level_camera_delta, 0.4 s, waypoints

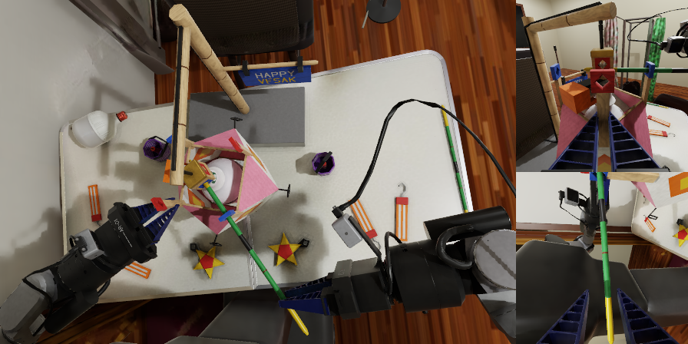R -50 504 -139, -97 16 -18, 14 98 11, 38. L -268 539 7, 81 -2 58, 58 1 -81, 14. Camera 903, -19 98 12, 98 19 0

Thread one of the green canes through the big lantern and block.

R523499466500500500491 L500500500500500500486
